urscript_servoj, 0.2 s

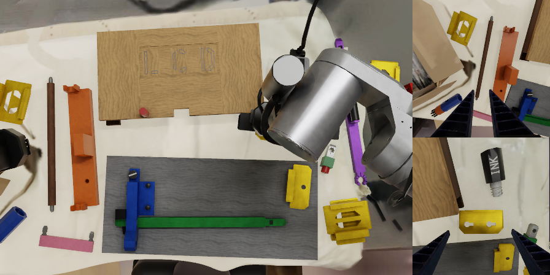R joints -60 -40 56 -88 -59 87 -28, 387 -158 54, 8 -6 -100, -10 -99 5, 103. L joints -33 73 -30 -122 64 88 25, 340 300 143, 20 6 -98, 26 -97 0, 26. Camera 304 1 749, 10 -3 -100, 0 -100 3
servoj([-1.0423, -0.7064, 0.9824, -1.5391, -1.0353, 1.5267, -0.4935]) # right
rq_move(2) # right
servoj([-0.5683, 1.2760, -0.5149, -2.1261, 1.1199, 1.5282, 0.4332]) # left
rq_move(190) # left

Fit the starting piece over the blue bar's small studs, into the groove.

servoj([-1.0349, -0.6822, 1.0001, -1.4929, -1.0181, 1.5041, -0.5083]) # right
rq_move(0) # right
rq_move(194) # left
